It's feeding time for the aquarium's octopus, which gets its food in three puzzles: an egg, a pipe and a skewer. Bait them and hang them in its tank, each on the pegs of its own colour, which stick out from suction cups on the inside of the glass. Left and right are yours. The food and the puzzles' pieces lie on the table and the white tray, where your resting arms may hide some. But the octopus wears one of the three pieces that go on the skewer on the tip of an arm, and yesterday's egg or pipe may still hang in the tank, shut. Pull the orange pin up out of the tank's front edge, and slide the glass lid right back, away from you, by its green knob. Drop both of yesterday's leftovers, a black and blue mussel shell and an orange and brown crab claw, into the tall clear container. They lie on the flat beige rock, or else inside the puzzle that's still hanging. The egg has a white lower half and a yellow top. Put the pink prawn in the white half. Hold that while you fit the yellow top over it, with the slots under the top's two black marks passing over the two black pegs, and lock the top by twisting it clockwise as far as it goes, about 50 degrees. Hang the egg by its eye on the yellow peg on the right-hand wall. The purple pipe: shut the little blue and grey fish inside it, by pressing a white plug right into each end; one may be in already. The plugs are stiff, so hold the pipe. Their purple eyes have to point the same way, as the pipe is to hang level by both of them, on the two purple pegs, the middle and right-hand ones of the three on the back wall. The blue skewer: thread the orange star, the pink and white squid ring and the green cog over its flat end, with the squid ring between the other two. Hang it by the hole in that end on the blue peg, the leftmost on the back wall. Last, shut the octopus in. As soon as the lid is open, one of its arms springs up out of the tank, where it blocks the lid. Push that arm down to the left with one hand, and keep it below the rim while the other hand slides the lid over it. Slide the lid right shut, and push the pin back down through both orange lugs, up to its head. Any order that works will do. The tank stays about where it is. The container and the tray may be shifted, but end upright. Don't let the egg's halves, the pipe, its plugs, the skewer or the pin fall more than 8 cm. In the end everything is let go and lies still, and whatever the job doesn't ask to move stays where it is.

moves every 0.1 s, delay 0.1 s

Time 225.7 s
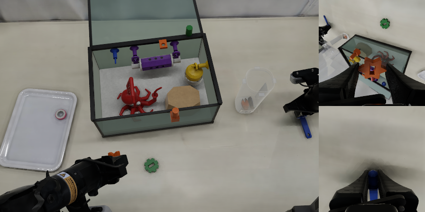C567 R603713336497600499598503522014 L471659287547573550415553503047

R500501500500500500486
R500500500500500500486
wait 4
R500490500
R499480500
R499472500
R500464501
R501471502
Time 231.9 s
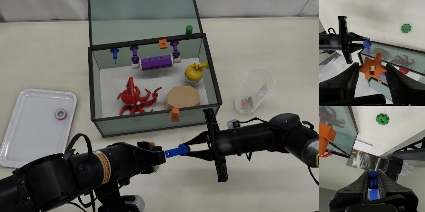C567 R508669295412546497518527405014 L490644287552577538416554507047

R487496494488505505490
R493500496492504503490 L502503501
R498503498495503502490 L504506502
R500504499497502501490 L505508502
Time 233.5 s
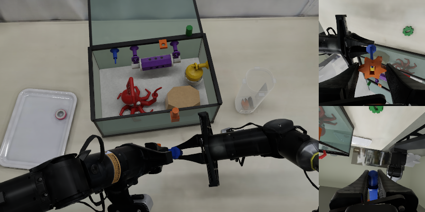C567 R504668293409541496511516402014 L493649288552577537416554506047

hold
hold
hold
L501501501499500499490
L501502502498500498490
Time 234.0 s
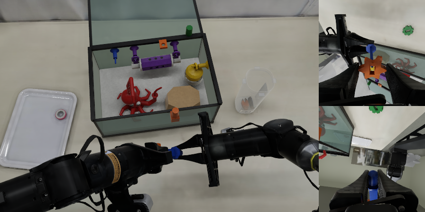C567 R504668293409541496511516402014 L493649288552577537416554507047

L502503502498500497490
L502504502497500497490
L501503500497500498490
L501502499
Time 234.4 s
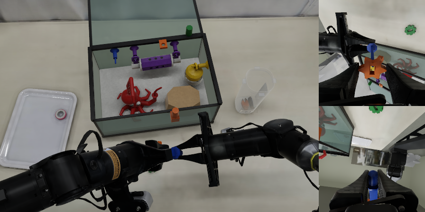C567 R504668293409541496511516402014 L494649289554576537417556507047

L500502499
hold
L501503499
L503505500
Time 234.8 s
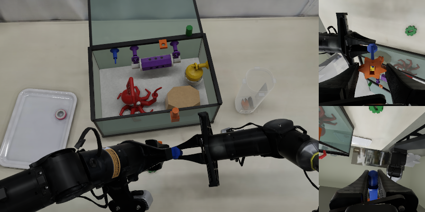C567 R504668293409541496511516402014 L494649289555576536418556507047

L504506501
L505507501
L505507501
L505507501
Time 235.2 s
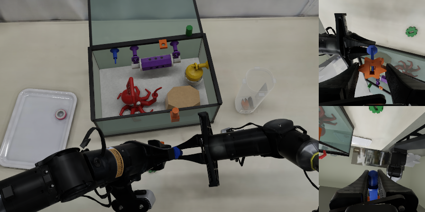C567 R504668293409541496511516402014 L495651290555576535418556507047

L505507501
L505507502
L503505501
L502502500
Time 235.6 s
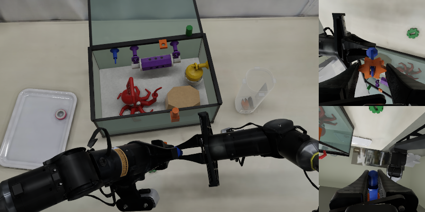C567 R504668293409541497511516402014 L497654290555576535418557505047

hold
hold
hold
L505506501
L509512503
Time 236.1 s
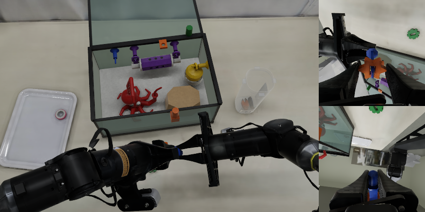C567 R504668293409541497511516402014 L497654290555576535418557505047

L512517504
L513518504
L509512503
L504505501
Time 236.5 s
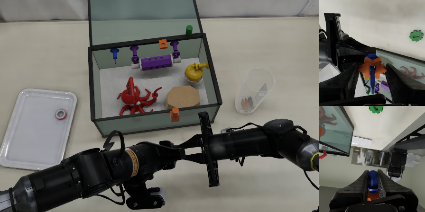C567 R504668293409541497511516402014 L501660292554576535418556505047

L501501500501501500514
L500500500501501500512
L500500500501500500510
hold
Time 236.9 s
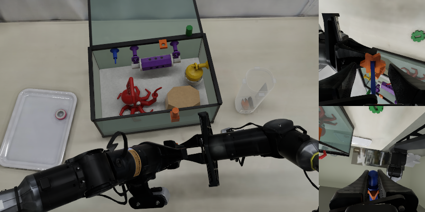C567 R504668293409541497511516402014 L501660292555576535418557505057

hold
hold
hold
hold
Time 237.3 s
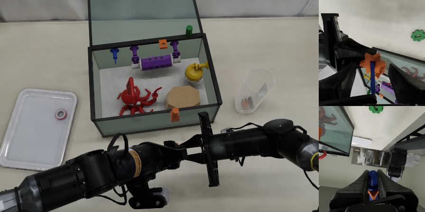C567 R504668293409541497511516402014 L501660292555576536418556506058

L489484496
L477468493
L469462493499498501500
L467461495497496500500
L468478505493489500500
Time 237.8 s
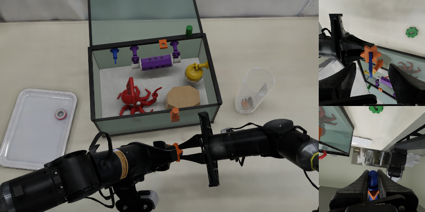C567 R504668293409541497511516402014 L495653290554576536417555506058

L468494513490484500500
L469506517488481500500
L469510519488479500500
L468513518488479500500
